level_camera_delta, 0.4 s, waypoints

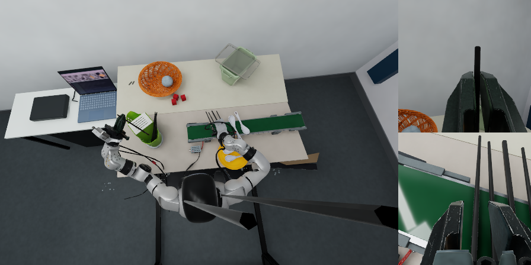R 78 873 304, -35 65 68, 90 4 43, 21. L -324 613 263, 44 -44 79, 79 -23 -57, 5. Camera 987, -1 95 30, 100 1 0

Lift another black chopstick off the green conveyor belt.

R494514510501503501501 L505520502497488504495
